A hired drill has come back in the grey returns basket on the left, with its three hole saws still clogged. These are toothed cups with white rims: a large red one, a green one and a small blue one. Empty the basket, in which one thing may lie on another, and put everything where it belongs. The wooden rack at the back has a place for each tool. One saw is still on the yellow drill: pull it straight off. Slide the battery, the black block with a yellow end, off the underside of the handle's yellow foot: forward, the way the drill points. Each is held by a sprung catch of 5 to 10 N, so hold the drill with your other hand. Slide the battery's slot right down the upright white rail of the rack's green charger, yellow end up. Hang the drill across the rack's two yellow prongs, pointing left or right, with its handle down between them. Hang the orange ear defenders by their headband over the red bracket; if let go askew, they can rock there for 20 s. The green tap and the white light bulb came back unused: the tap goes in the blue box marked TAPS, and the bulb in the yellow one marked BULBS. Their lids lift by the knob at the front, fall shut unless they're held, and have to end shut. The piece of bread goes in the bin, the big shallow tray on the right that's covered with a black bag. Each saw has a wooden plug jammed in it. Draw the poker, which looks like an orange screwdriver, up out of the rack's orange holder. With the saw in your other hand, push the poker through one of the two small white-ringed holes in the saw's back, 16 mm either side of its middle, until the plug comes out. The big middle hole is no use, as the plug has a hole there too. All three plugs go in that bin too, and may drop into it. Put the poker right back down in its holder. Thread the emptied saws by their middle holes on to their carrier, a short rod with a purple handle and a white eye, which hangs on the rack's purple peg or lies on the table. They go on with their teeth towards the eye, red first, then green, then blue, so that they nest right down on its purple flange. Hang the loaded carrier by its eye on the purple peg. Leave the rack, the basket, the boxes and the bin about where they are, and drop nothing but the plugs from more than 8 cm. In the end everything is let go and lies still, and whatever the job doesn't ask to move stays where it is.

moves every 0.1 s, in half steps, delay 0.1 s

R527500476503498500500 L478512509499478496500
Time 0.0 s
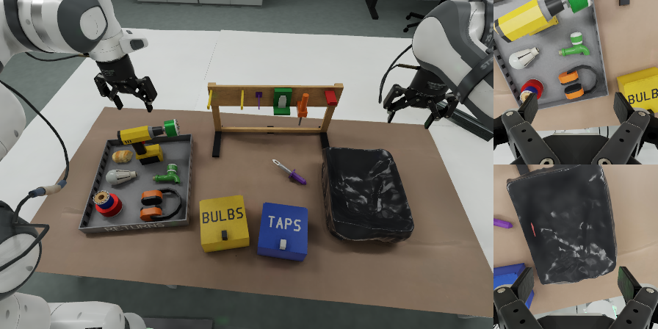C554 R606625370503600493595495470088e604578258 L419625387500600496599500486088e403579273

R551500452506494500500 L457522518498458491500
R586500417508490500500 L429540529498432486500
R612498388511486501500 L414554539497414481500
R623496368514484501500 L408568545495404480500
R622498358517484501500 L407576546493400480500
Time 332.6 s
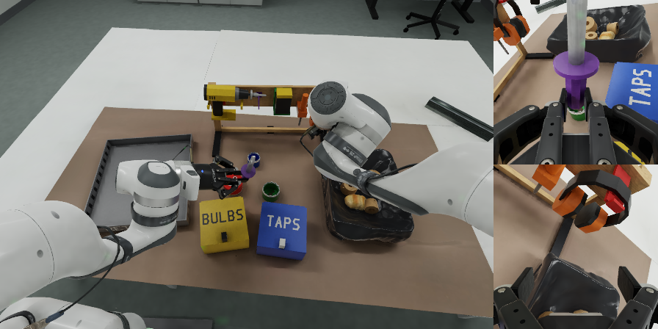C554 R566654396528584547577451542087e596579259 L497664356585544529522521405022e407578243

R402610448415434537500
R375622454426424556500
R359626457438418569500
R345620465456414577500
R336612467472416582500
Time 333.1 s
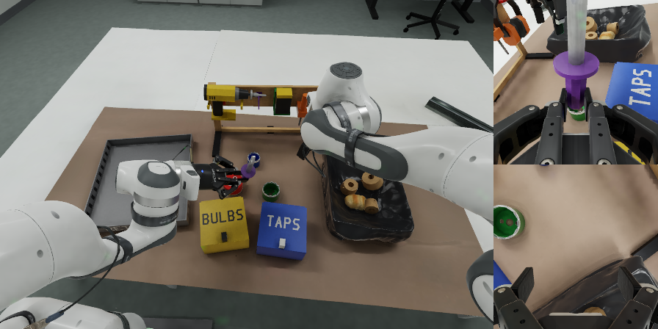C554 R546676385485599506553503585087e596584271 L497664356585544529522521405022e407578243

R321602478493418587500
R312596489508422592500
R309592494522428596500
R309588497526432598500
R333574503525444588500
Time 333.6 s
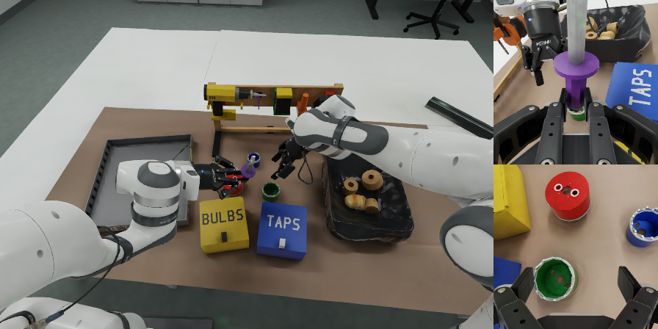C554 R514696379437577487498515599087e600596289 L497664356585544529522521405022e407578243

R354558511523454579500
R400528520515472556500
R438506524509486537500
R465488521504496523500
R477478513503498516500
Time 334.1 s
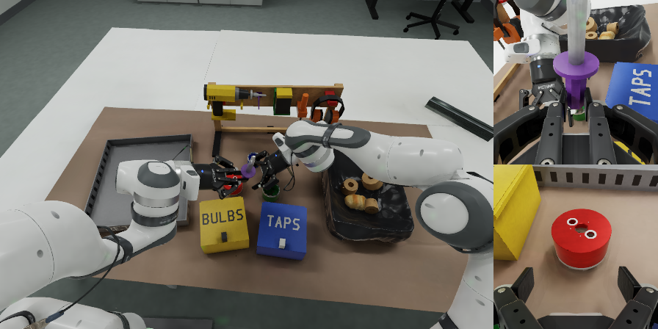C554 R498707380421558479476502597087e603611303 L497664356585544529522521405022e407578243

R480476505504498513500
R483482499502498511500
R489490497501498510500
R494496497500498506500
hold
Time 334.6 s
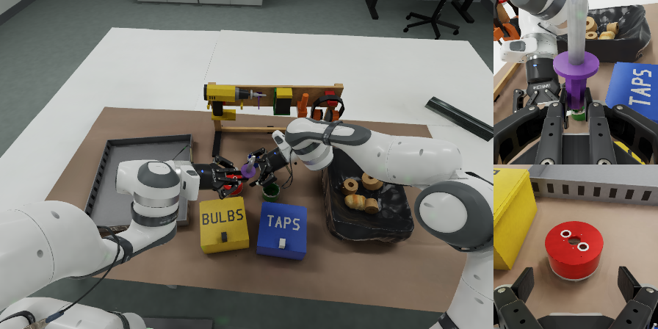C554 R496703381419554480475500597087e603612304 L497664356585544529522521405022e407578243

hold
hold
R501504501
R501504501
hold
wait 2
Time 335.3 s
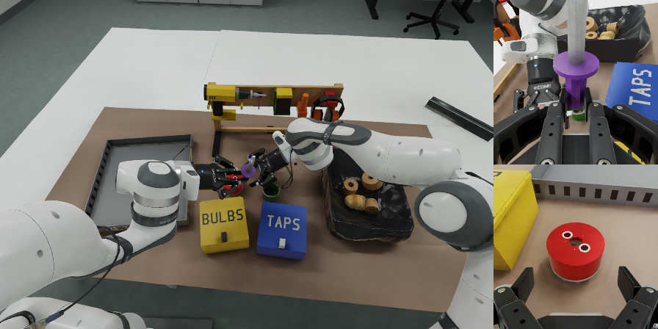C554 R496704381418554479475500597087e603612304 L497664356585544529522521405022e407578243

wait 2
R481510493
R464522490
R441534483
R424544482
R426544489
R432540494
R452530500
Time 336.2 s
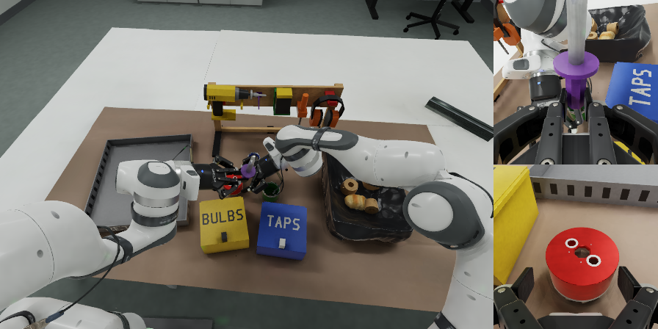C554 R485710376418553477474501596087e599616306 L497664356585544529522521405022e407578243

R466522504
R480512507
R487506509
R491502508
R491502508
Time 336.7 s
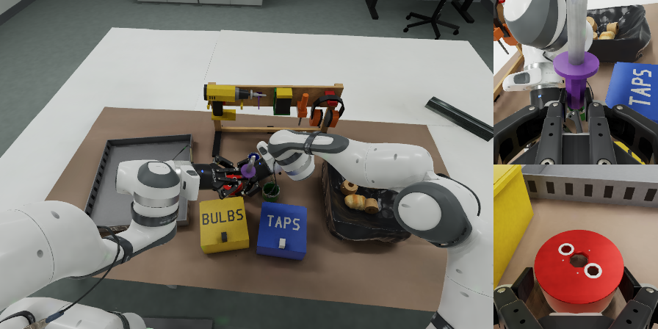C554 R482713376418553477474501597087e597619308 L497664356585544529522521405022e407578243

R491502505
R491504505
R493504504
R494502503
hold
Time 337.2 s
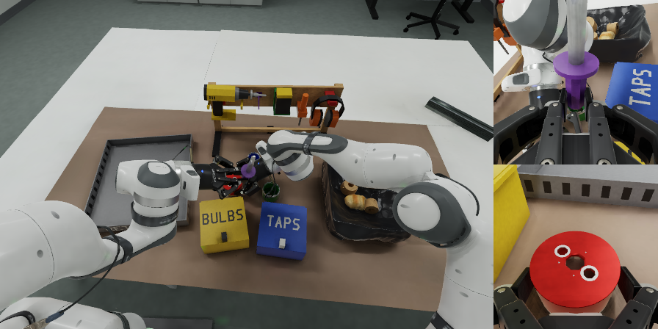C554 R481713377418554479475499597087e596619308 L497664356585544529522521405022e407578243

hold
hold
hold
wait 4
R499500499499500501460 L526468490499514501490
R499500499499500501460 L549438480496530504490
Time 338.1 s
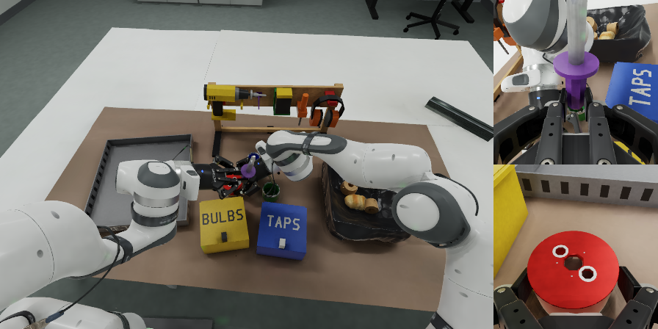C554 R481713377418554479475499597087e596619308 L497664356585545528520522405022e407578243

R499500499499500501460 L571408471493540504490
R499500499499500501460 L578392473493544504490
R499500499499500501460 L556422482494530503490
R499500499499500501460 L533458492494518500490
R500500497 L514488498496508498490
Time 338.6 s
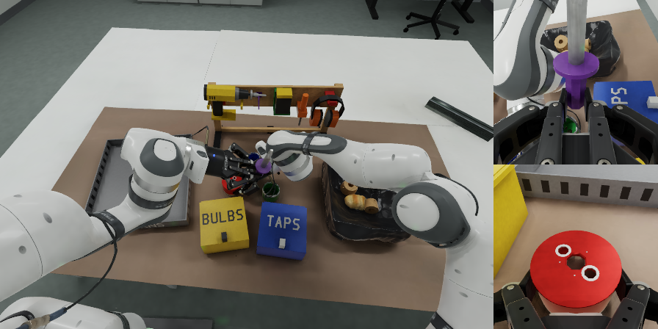C554 R481713377418554479475499597078e596619308 L508648351587548509498521402022e407577244

R501500499 L506502500494506500490
R501480499 L503502500
R501460499 L503498500
R501418499 L504496502
R503380497 L504496502
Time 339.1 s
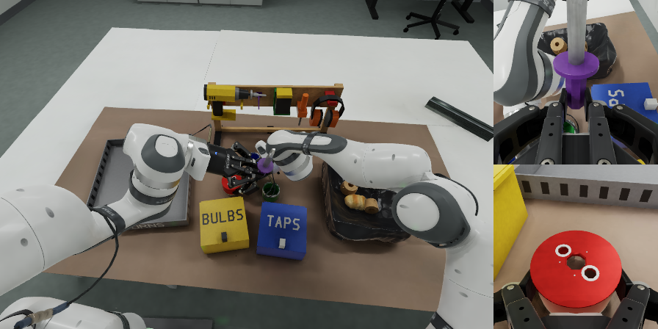C554 R480711377418553479476500597078e596617307 L509649351588548506496519402022e407577245

R517346501486500496490
R533328500475502493490
R552318507455506489490
R566320513440508487490
R572324514430510485490
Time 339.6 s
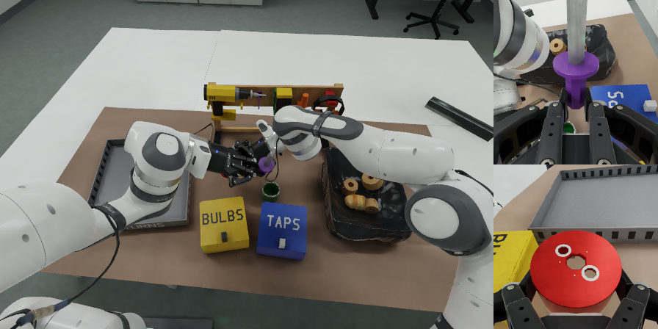C554 R483680379417548470478521595078e598610303 L510648351588548505496518402022e407577246

R570328515424512485490
R563332510422512485490
R556332506420512486490
R548330497417514489490
R544328492414514491490
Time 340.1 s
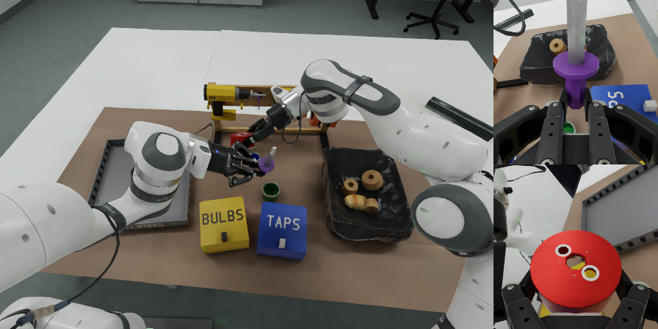C554 R494647380418535455490568573078e600609302 L510648351588548505496518402022e407577246

R542332481408514494490
R541332471407512495490
R538336455404510498490
R536340441402510496490
R532350422401506495490
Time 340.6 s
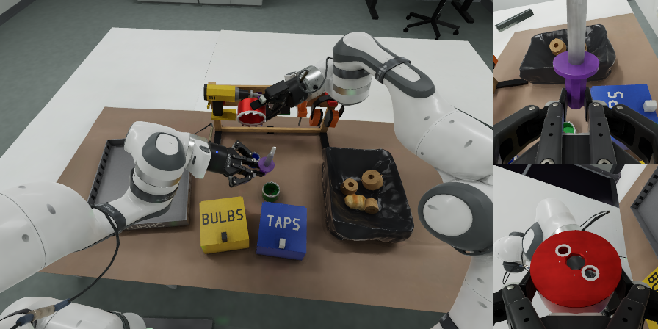C554 R501614376414504448493598519078e605606300 L510648351588548505496518402022e407577246

R529364404398502492490
R524388389400496491490
R518412382400492491490
R516444380402482486490
R516468383403476482490
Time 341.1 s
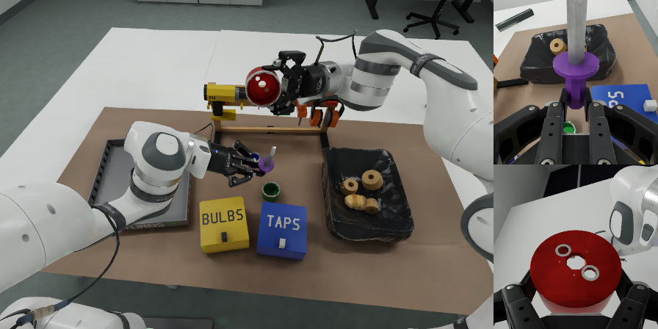C554 R507584361419467451491589455078e610595288 L509648351588548505496518402022e407577246

R517498393411464478490
R518520403418456474490
R520542420427444469490
R523554433432436467490
R528570448441426462490
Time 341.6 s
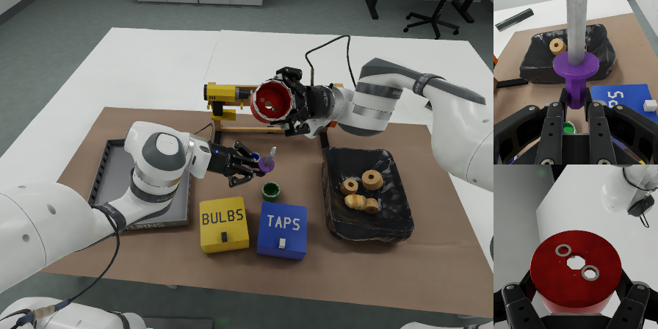C554 R511584345430451448523554419078e611589280 L509648351588548505496518402022e407577246

R532586455450416459490
R524588470463428468490
R516580488474444477490
R507564499485464486490
R500550500495478491490
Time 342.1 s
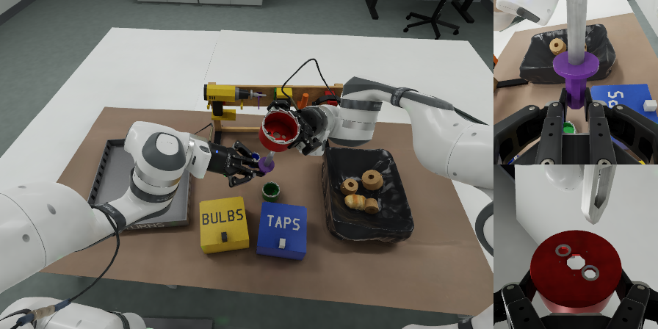C554 R515597340444447436561526425078e614596289 L509648351588548505496518402022e407577246

R499532496500488492490
R496518490506492492490
R498510486506492492490
R497508484506492492490
R497510484506494492490
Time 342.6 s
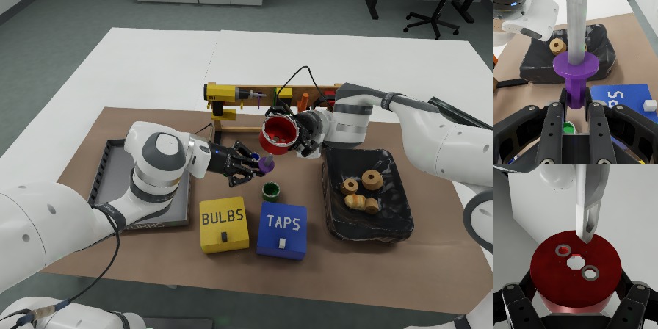C554 R516600341446446435563525427078e614600294 L509648351588548505496518402022e407577246

R497512484506494492490
R496510487505496493490
R498506491503496494490
R499504496
hold
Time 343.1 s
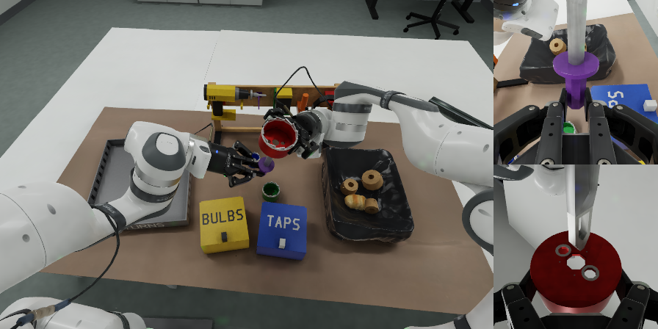C554 R515601340447449433566524429078e614600294 L509648351588548505496518402022e407577246

hold
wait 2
R501504501
R501508504
R501512507
R501514507
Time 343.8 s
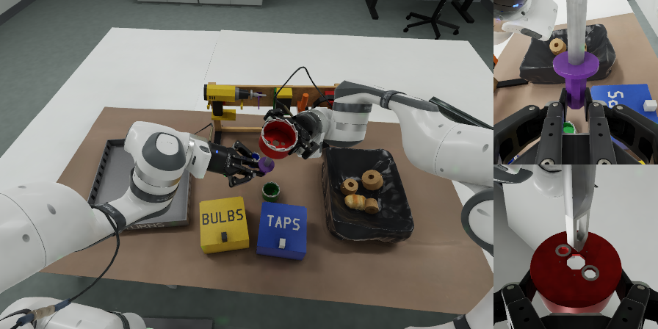C554 R515602340446450432566524429078e613600294 L509648351588548505496518402022e407577246

R501514507
R498514507
R498512507
R498512507
R500512508
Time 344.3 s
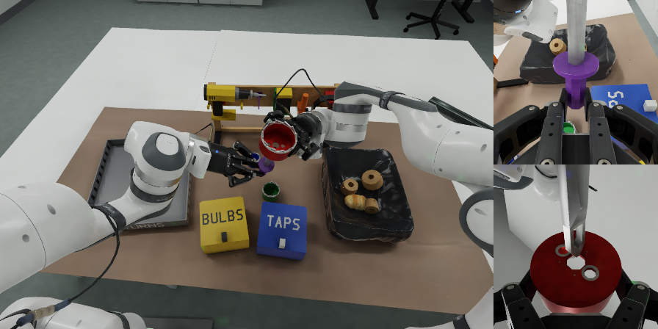C554 R515604340445451432567523429078e613601294 L509648351588548505496518402022e407577246

R500512508
R498512510
R498512510500500506490
R498512510500500506490
R498512510500502506490
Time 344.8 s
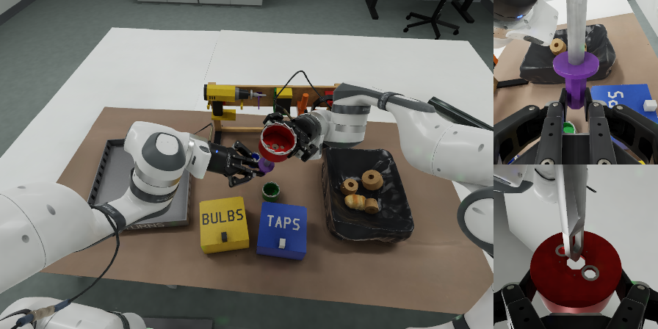C554 R515606340446451432568522430078e613601295 L509648351588548505496518402022e407577246

R498512510500502506490
R498512510501502507490
R497512508501502507490
R497512508501502507490
R497510508501502507490
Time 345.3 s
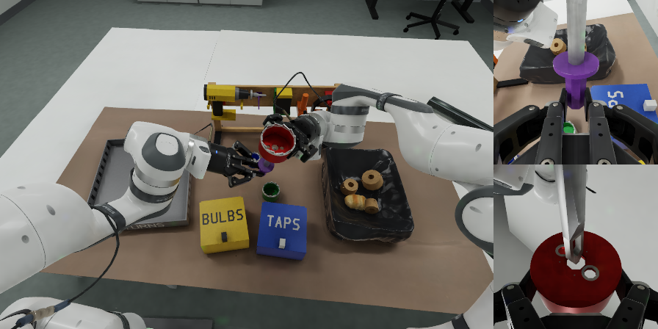C554 R515607341446451432568522430078e613602296 L509648351588548505496518402022e407577246

R497510508501502507490
R498508507501502507490
R498508507501504507490
R498506507501504507490
R498506507501504507490
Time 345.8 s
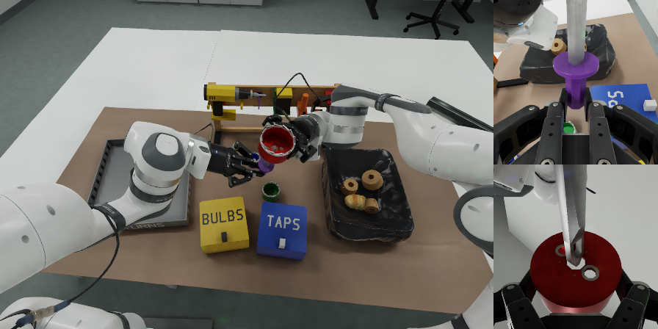C554 R515607341446451432568522430078e613603296 L509648351588548505496518402022e407577246

R498506507501502507490
R497504506
R496504504
R497506503
R496508501
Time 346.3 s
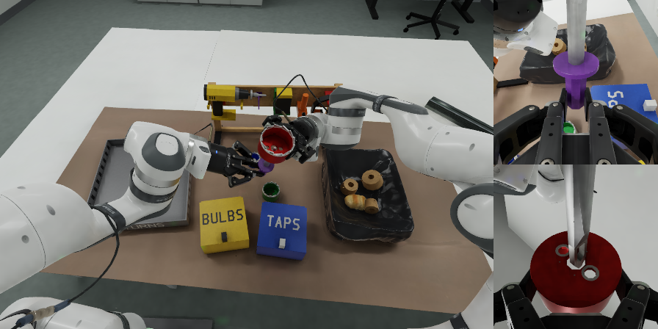C554 R515609342447449432567525430078e613605298 L509648351588548505496518402022e407577246

R496512501
R496512501
R496514504
R496512504
R496510504
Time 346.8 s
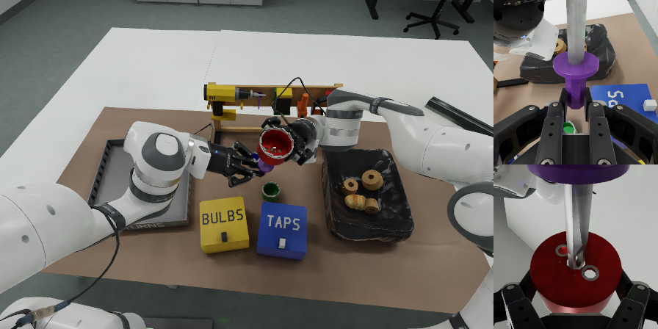C554 R514611342448449432567525430078e613606299 L509648351588548505496518402022e407577246

R497506503
R496502501
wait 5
R499506501
R497514503
R496526504
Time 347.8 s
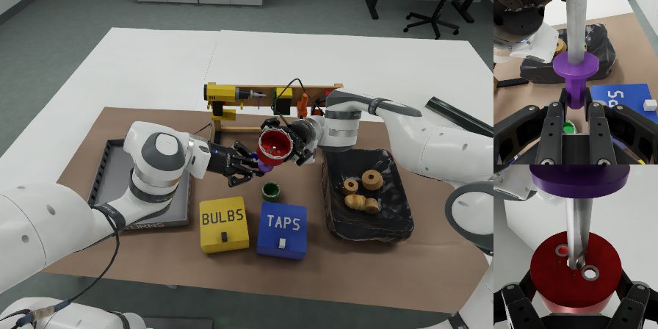C554 R514613343447449432567525430078e613607300 L509648351588548505496518402022e407577246

R495534507500502497490
R494542508
R495548510
R494554511
R495556512497498506490
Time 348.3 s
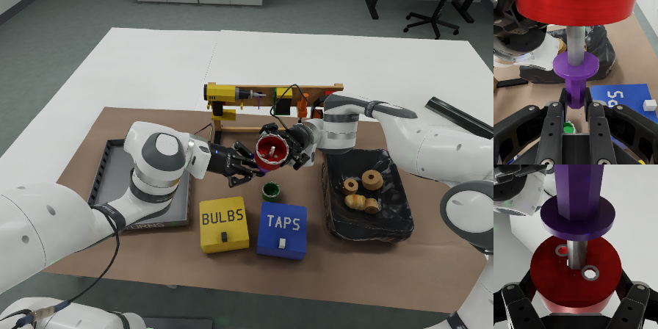C554 R512620344444452432566523429078e612609302 L509648351588548505496518402022e407577246

R497550511497496506490
R497544511497496506490
R500532508
R500522506
R503510503
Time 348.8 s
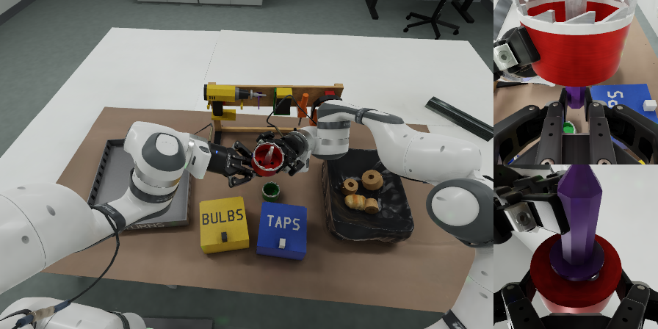C554 R511629345445450433566523429078e611615305 L509648351588548505496518402022e407577246

R504504502
R504500502
R506500500
R506500500500498503514
R506500500500498503510
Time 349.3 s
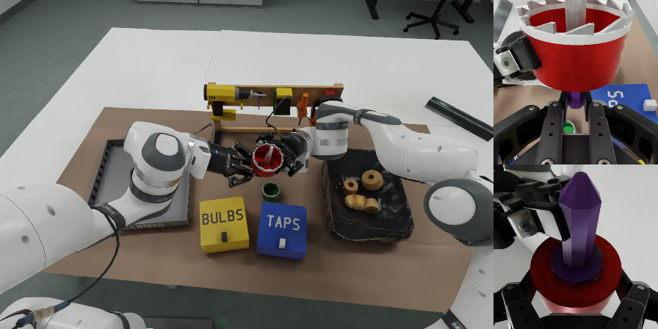C554 R511629346445450432567523429078e611616306 L509648351588548505496518402022e407577246

R506500500500500503510
R506500500500500503508
R504500499
R504500496
R504498496
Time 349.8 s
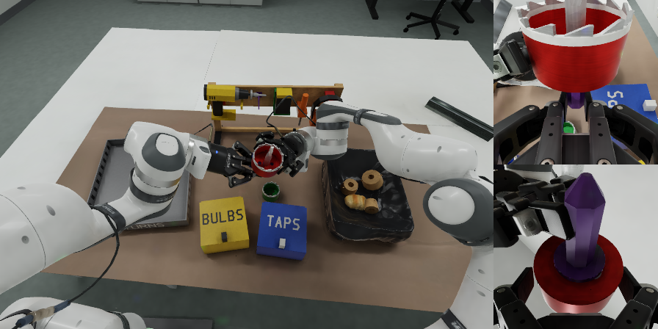C554 R511630346446450433566524429087e611616306 L509648351588548505496518402022e407577246

R502498496
R502498496
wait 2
R512488505
R525476513
R543446521
R557418527
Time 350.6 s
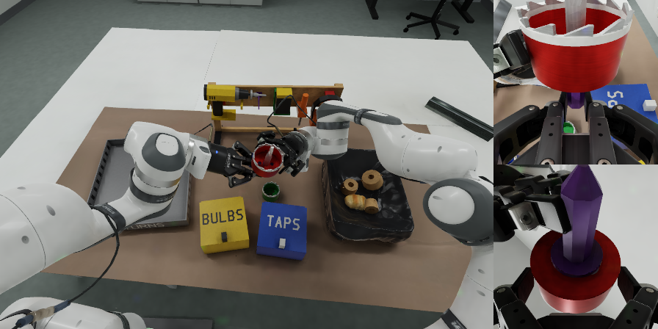C554 R513628347447450432566526430087e612616306 L509648351588548505496518402022e407577246

R556406530504506499500
R550402528513514499500
R533424527534530507500
R518448526552542513500
R507476529567548520500
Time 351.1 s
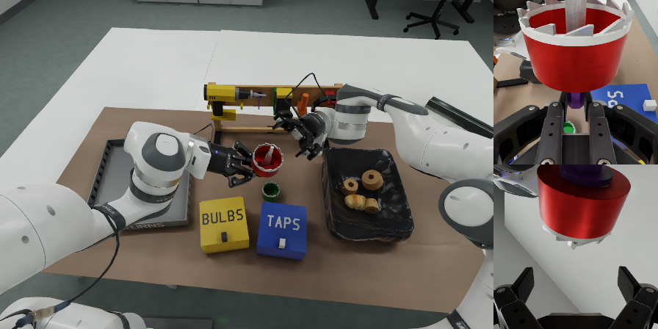C554 R523614352443457430556541429087e616612303 L509648351588548505496518402022e407577246

R501500528577550520500
R499520528585546520500
R500528530588542520500
R503538530591536520500
R504546531594530520500
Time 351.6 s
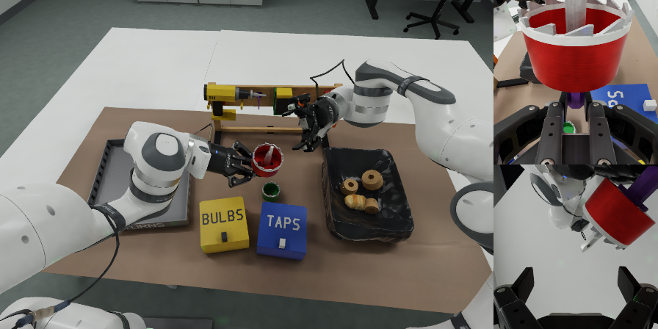C554 R524617357429483431527583451087e616606298 L509648351588548505496518402022e407577246

R506558530597522521500
R506566530597518521500
R506578530597510521500
R506588530598504519500
R507600529598498519500
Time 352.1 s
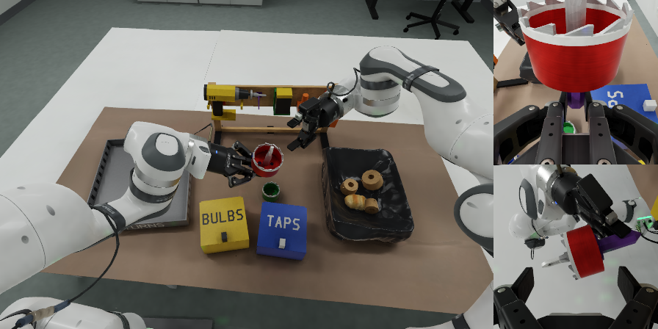C554 R526632362424512436508599510087e615603296 L509648351588548505496518402022e407577246

R506608527597492518500
R504620526597486518500
R503632521595482516500
R505642517593476513500
R508648515593472511500
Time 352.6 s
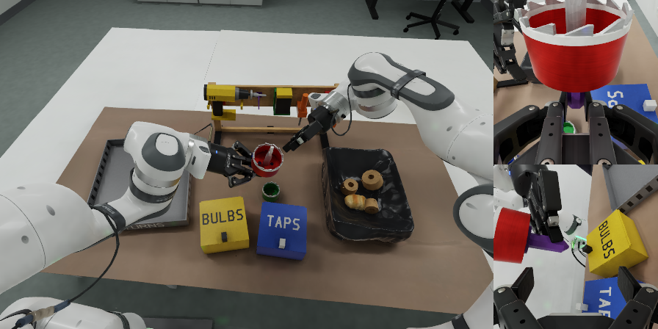C554 R527655369426539445489573567087e615603296 L509648351588548505496518402022e407577246

R511654512592466509500
R512656511590462508500
R514656509586460506500
R515654511582458504500
R515630508569464502500
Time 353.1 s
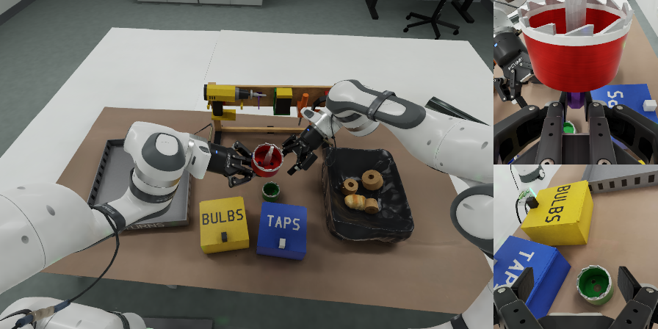C554 R527684374434562457462522590087e613603296 L509648351588548505496518402022e407577246

R515608505555470501500
R513568502534484499500
R510538499517494498500
R510518499507500496500
R510510499504502496500
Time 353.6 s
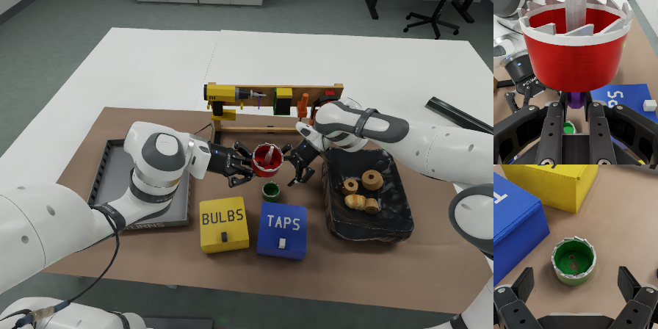C554 R528696374438569464449500586087e613603297 L509648351588548505496518402022e407577246

R510508499502504496500
R510508499502504496500
R509508498502504496500
R506504495
R505500493
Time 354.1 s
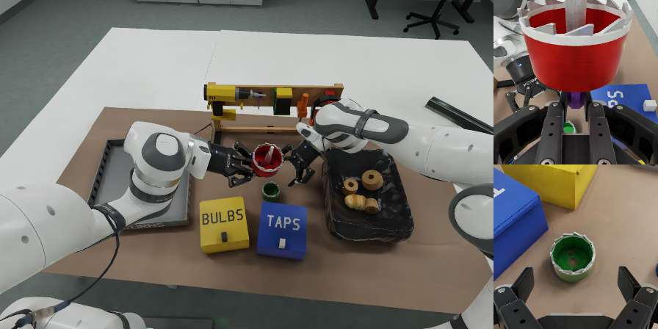C554 R529698375438570465450499587087e613603296 L509648351588548505496518402022e407577246

R503496494
R502494496
R499494499
hold
hold
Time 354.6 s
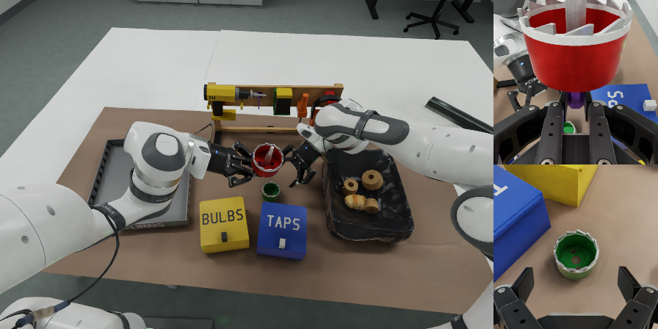C554 R530697374440572466450499587087e612601295 L509648351588548505496518402022e407577246

R496500501
R496500501
R496500501
R496498501
R496498501
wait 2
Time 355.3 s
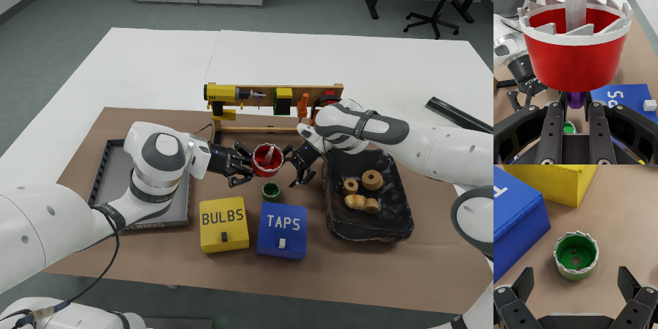C554 R529697374439571466451500587087e612601295 L509648351588548505496518402022e407577246

hold
R486516494
R474530486
R457548477
R448560472
R449558473
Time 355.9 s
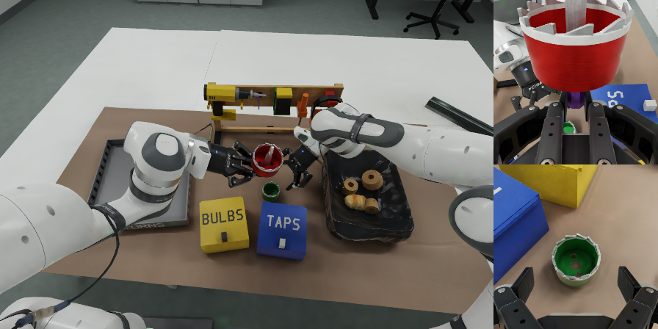C554 R525702371439572466451500587087e611602296 L509648351588548505496518402022e407577246

R456552478
R470536487
R479524492
R489512499
R494506503
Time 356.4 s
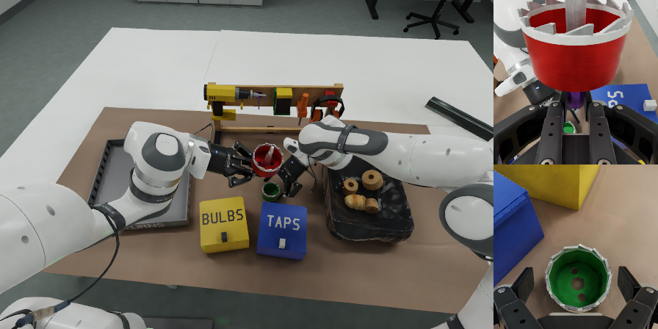C554 R519709368439572466451500587087e609604298 L509648351588548505496518402022e407577246

R496504504
R496502504
R494502503
R494502503
R494502503
R496500504
R497498503
R497496503
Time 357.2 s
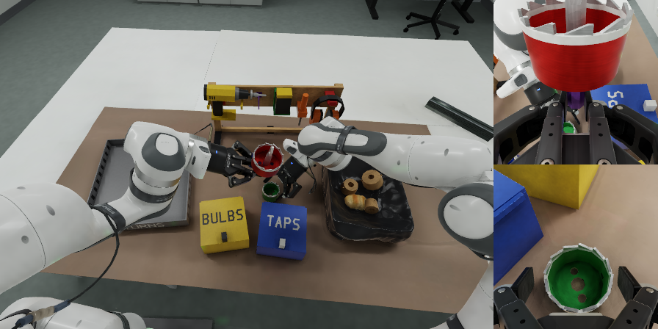C554 R519710368439571466451500587087e609604298 L509648351588548505496518402022e407577246

R497496503
R498496504
R498496504
hold
hold
hold
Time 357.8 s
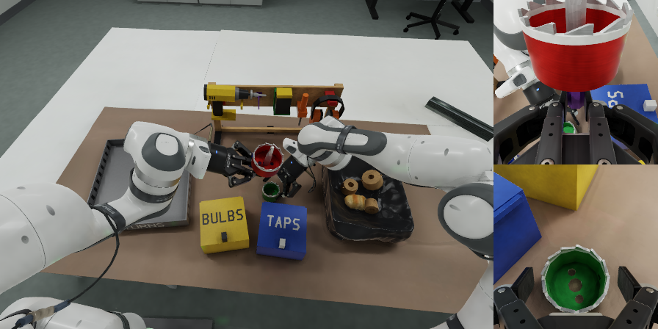C554 R518710368439571466451499587087e609605298 L509648351588548505496518402022e407577246

hold
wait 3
R501500499499500499460
R503500497499500499460
R503500497499500499460
R503500497499500499460
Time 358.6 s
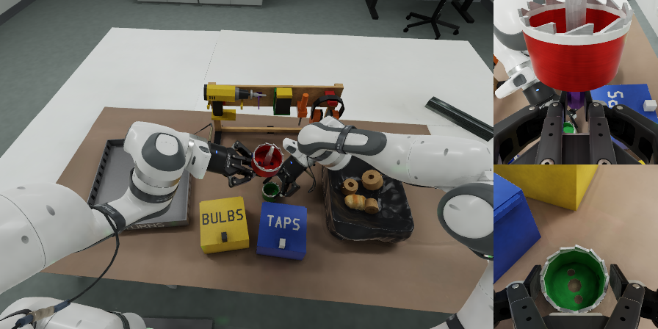C554 R518710368439571466451499587066e609605298 L509648351588548505496518402022e407577246

R503500497499500499460
R503500497499500499460
R503500497499500499460
hold
hold
